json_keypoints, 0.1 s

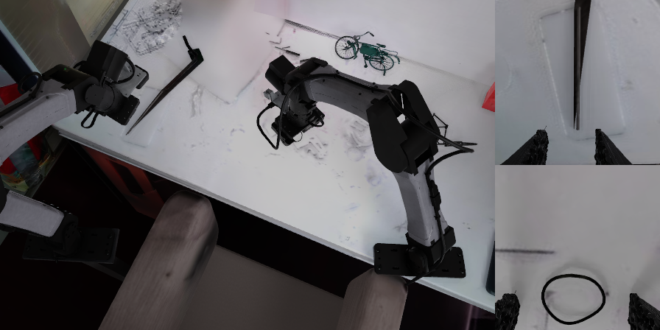R 313 -120 13, -1 -1 -100, 67 -74 0, 73. L 311 294 115, 39 -5 -92, -47 -87 -15, 33. Camera -191 -27 973, 39 3 -92, 5 -100 -1
{"right": {"points": [314.0, -119.2, 133.1, 281.9, -85.7, 13.0, 344.5, -155.1, 13.3]}, "left": {"points": [264.2, 299.3, 225.5, 298.5, 270.5, 111.1, 323.5, 317.1, 119.3]}}

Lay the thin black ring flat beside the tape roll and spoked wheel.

{"right": {"points": [314.2, -118.0, 130.9, 294.4, -100.0, 10.9, 330.1, -139.6, 10.9]}, "left": {"points": [264.2, 299.3, 225.5, 298.4, 270.2, 111.0, 323.6, 317.3, 119.4]}}
